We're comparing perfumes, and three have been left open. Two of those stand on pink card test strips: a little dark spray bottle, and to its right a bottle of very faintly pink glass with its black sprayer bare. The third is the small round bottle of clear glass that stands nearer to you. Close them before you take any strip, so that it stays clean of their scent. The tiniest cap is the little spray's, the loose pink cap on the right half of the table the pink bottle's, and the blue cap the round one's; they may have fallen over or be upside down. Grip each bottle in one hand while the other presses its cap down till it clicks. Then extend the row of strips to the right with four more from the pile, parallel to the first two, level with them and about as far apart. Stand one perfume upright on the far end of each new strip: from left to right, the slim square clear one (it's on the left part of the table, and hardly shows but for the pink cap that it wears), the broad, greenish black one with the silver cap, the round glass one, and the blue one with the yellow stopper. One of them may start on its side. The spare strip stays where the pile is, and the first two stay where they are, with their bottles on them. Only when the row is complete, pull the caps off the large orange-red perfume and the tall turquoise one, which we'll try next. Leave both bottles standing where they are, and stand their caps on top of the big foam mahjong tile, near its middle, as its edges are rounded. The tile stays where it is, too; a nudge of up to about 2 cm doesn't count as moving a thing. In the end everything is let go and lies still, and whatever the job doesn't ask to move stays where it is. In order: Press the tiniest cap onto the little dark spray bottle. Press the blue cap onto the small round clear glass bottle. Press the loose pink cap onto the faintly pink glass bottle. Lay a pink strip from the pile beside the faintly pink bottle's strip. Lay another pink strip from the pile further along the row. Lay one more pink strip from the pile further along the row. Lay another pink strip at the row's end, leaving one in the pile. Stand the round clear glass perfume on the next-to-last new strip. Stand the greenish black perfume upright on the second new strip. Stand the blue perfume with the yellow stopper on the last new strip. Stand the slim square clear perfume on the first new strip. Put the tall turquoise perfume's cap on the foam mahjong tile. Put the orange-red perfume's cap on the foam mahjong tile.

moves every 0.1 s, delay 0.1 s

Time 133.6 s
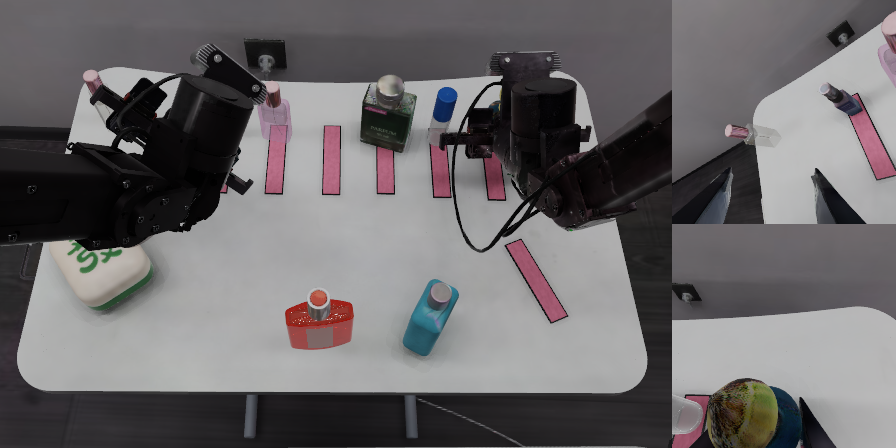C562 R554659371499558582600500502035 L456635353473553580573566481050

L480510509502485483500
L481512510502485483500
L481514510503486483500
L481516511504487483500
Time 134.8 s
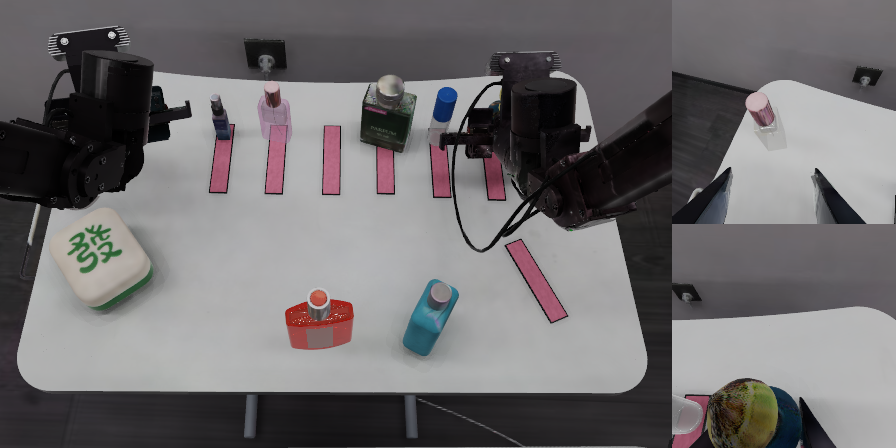C562 R554659371499558582600500502035 L434646365468558575594512531050

L488511508504494491500
L491509507503496492500
L495509506502498495500
L497508507
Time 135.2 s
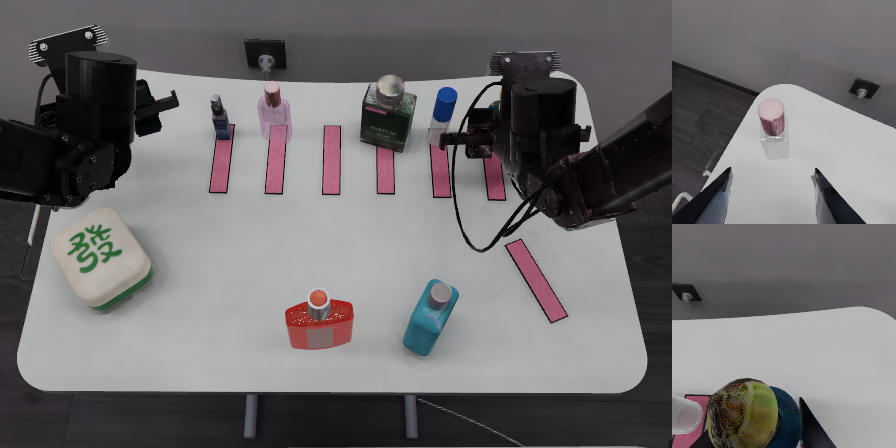C562 R554659371499558582600500502035 L430649367468558575593502538050

L497508507
L497507507
L497507507
L498506506
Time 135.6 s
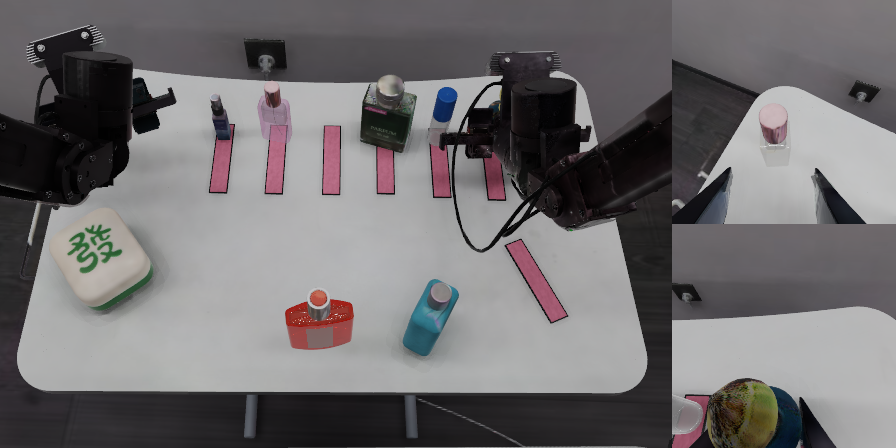C562 R554659371499558582600500502035 L429651369468557576592500539050

L499505504
L500504502
L500504501
L500504501
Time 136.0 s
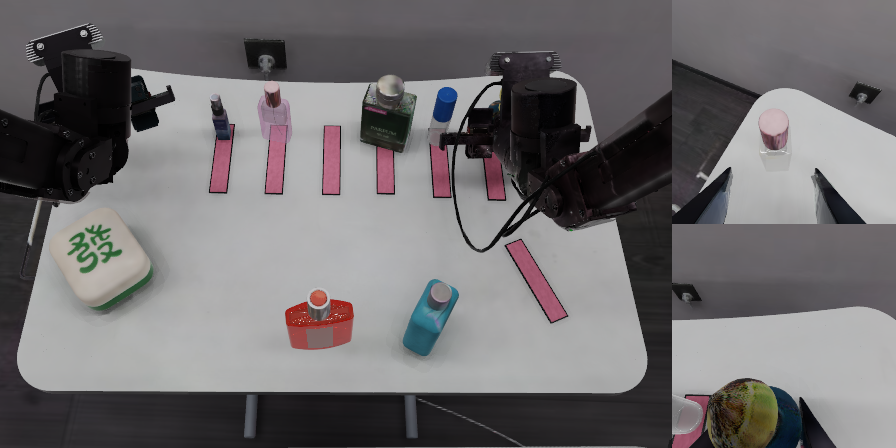C562 R554659371499558582600500502035 L428651370468557576592499539050

L500504501
L500502501
hold
hold
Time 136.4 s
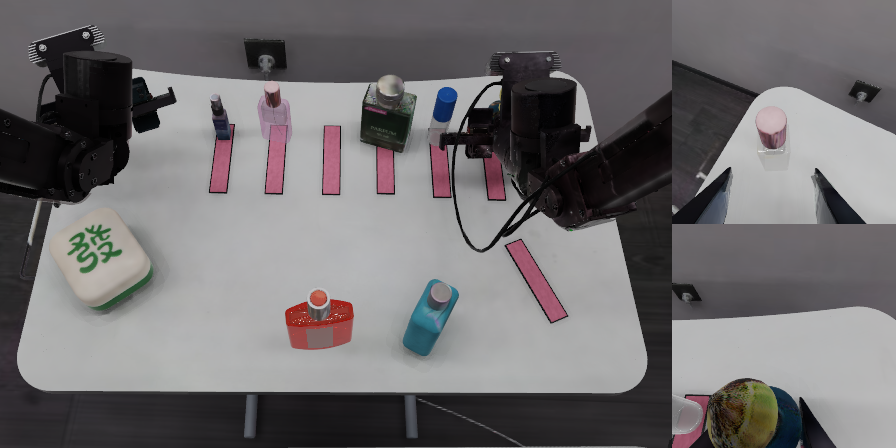C562 R554659371499558582600500502035 L428652370469557576592500538050

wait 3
R500503500
R500505500501500501490
R500507500
R500508499
R499508499
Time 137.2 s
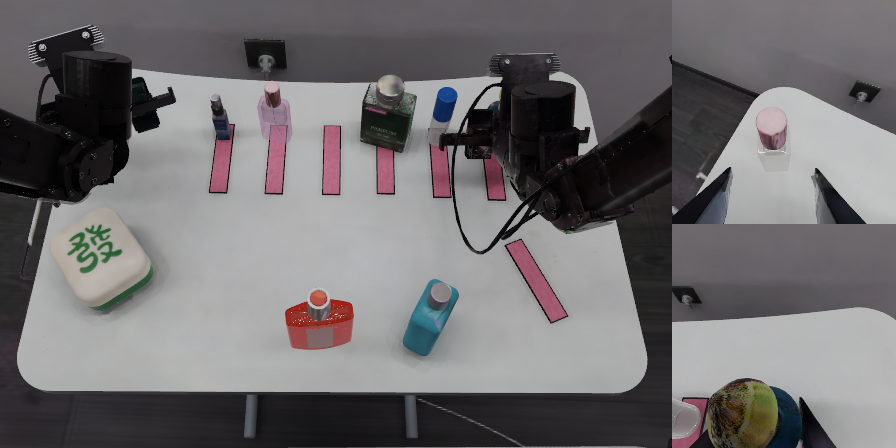C562 R554660371499557582600500501035 L428652371469557576592500538050

R499508498
R499507498
R499505499
R500507497498500500490
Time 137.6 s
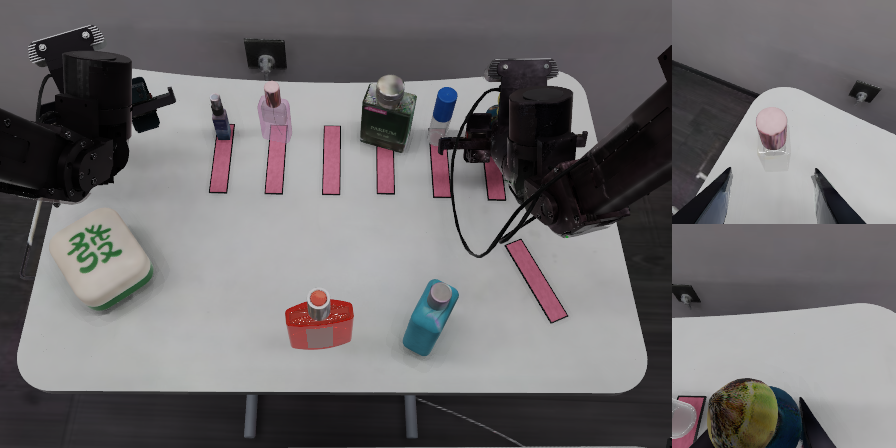C562 R554662371499557582600500501035 L428652371469557576592500538050

R500508495497500500490
R500511493496500499490
R501513492495500499490
R502513492495500499490
R500500500500500500490
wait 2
R501502499
R500502499499500500516 L497506505
R500501499500500500516 L495511510
